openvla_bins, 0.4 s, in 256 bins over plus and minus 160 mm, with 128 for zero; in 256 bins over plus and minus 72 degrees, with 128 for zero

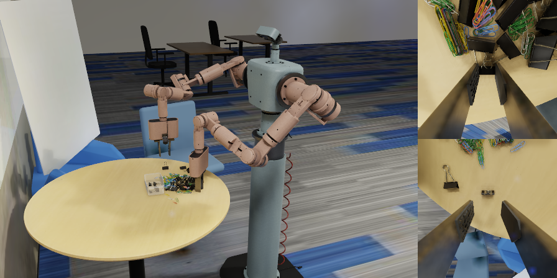R -230 74 2040, 0 93 36, -96 10 -25, 42. L -45 228 1833, 0 94 35, 33 -33 89, 24. Camera 856, 0 -94 -34

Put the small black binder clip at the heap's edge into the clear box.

125 114 128 128 128 128 128 128 129 127 128 128 128 52
